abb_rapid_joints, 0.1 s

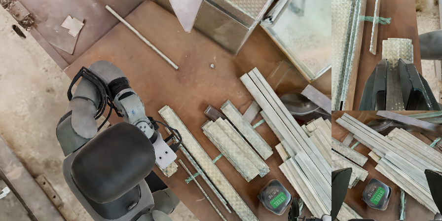R joints -38 -81 -19 24 21 48 85, 310 -337 221, 67 43 -60, 51 -86 -4, 82. L joints -60 43 -50 -49 -84 72 17, 127 -35 49, 0 -66 -75, -100 0 0, 13. Camera 103 -61 1090, 11 13 -99, 77 -64 0
T_ROB_R: MoveAbsJ [-38.2,-81.2,-19.5,24.4,21.4,48.0,84.6], vmax, fine, tool0;
T_ROB_R: g_MoveTo 81.8;
T_ROB_L: MoveAbsJ [-59.6,42.9,-50.5,-48.9,-84.3,72.4,17.4], vmax, fine, tool0;
T_ROB_L: g_MoveTo 13.0;

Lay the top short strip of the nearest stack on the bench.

T_ROB_L: MoveAbsJ [-59.9,42.9,-49.8,-49.3,-86.5,72.2,19.1], vmax, fine, tool0;
T_ROB_L: g_MoveTo 44.5;
